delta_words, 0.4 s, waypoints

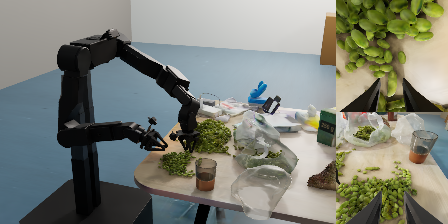R -17 724 1536, 88 34 -32, -33 -3 -94, 33. L 101 804 1677, 7 99 -8, -62 11 78, 34. Camera 818, 0 34 94, 100 0 0

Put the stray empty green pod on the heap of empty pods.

R up 1 tipaway 0 open 1 L right 1 down 3 away 1 tipaway 0 close 12
